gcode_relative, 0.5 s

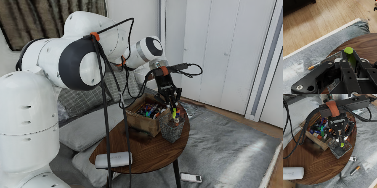R 540 -99 181, -32 -54 -78, -79 60 -10, 13. Camera -38 -365 586, 71 54 -46, 59 -81 -5

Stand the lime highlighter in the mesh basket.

G91 G1 X0.0 Y0.1 Z-72.7 A0.0 B-0.2 C-0.1 S0.0
